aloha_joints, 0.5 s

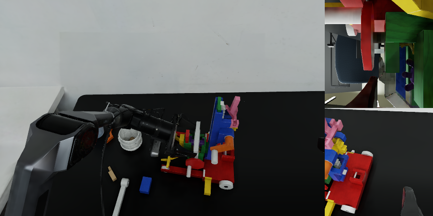R joints 0 38 -36 4 42 -5, 223 -286 302, 76 3 -65, 4 -100 0, 39. L joints -18 142 -92 -80 71 -48, 374 -49 100, -18 -92 -35, 98 -19 0, 92. Camera 20 25 635, 68 3 -73, -1 -100 -4
[-0.314, 2.483, -1.607, -1.397, 1.240, -0.846, 0.91, 0.001, 0.657, -0.627, 0.068, 0.731, -0.088, 0.39]

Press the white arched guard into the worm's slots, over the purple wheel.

[-0.314, 2.485, -1.612, -1.393, 1.242, -0.848, 1.00, 0.001, 0.657, -0.627, 0.068, 0.731, -0.088, 0.39]
